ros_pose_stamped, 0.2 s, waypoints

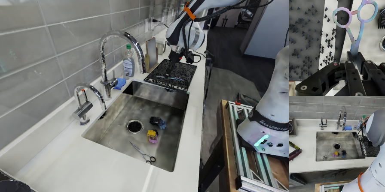R 475 -228 258, 21 7 -97, -7 100 5, 13. Camera 337 568 688, 26 -75 -60, -93 -37 5
pose: {position: {x: 0.4750, y: -0.2285, z: 0.2583}, orientation: {x: -0.031, y: 0.993, z: 0.030, w: 0.109}}
gripper: {position: 0.0126}

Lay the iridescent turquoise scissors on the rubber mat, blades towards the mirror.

pose: {position: {x: 0.5082, y: -0.2577, z: 0.2630}, orientation: {x: -0.003, y: 0.992, z: 0.018, w: 0.124}}
gripper: {position: 0.0000}
